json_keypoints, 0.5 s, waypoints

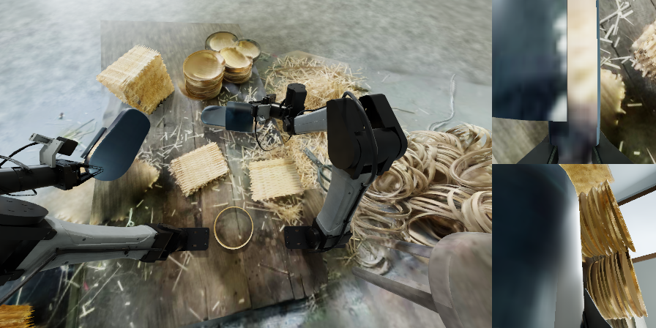R 505 -27 168, 51 83 -22, 49 -6 87, 7. L 215 481 197, 47 -29 -83, -29 -94 16, 17. Camera 57 7 631, 36 -1 -93, -1 -100 1
{"right": {"points": [444.0, -127.3, 194.8, 498.2, -26.4, 156.4, 511.3, -28.2, 179.7]}, "left": {"points": [158.3, 516.1, 296.7, 209.3, 463.7, 199.8, 220.2, 499.0, 193.7]}}

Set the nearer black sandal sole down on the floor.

{"right": {"points": [443.3, -130.1, 168.5, 498.0, -28.8, 133.3, 507.5, -29.8, 150.8]}, "left": {"points": [161.6, 516.2, 279.6, 210.0, 471.9, 178.6, 215.4, 490.8, 174.9]}}
